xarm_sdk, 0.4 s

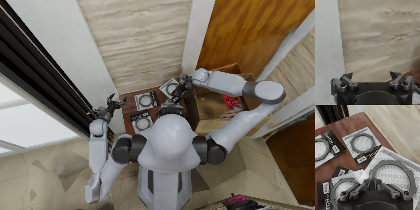R 433 -37 140, 14 50 -86, 97 -25 2, 12. L 415 324 155, 92 -27 -29, -27 -96 3, 90. Camera -176 34 1165, 45 2 -89, 2 -100 -2
right.set_servo_cartesian([432.7, -37.4, 139.6, 178.9, -31.2, 75.9])
right.set_gripper_position(114)
left.set_servo_cartesian([415.4, 324.3, 155.2, 174.4, -73.3, -10.5])
left.set_gripper_position(850)

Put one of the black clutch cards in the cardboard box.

right.set_servo_cartesian([437.0, -100.4, 148.0, 178.6, -30.9, 63.5])
right.set_gripper_position(0)
